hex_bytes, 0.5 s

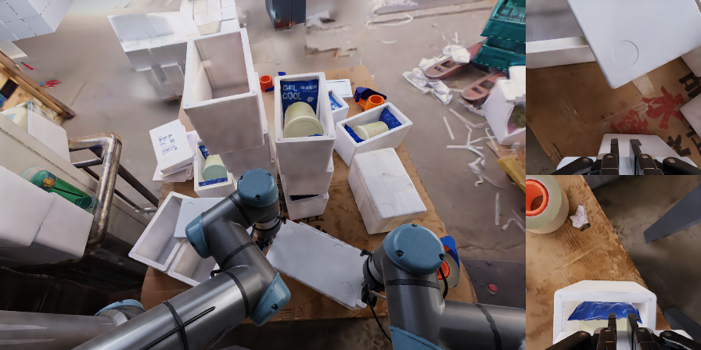R 185 703 104, 0 100 -1, -47 -1 -88, 15. L -62 704 228, -1 100 0, 47 0 88, 15. Camera 919, -10 84 54, 99 12 0

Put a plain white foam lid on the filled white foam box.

8647C87FF803801809D4E79884D8058087FC806D54
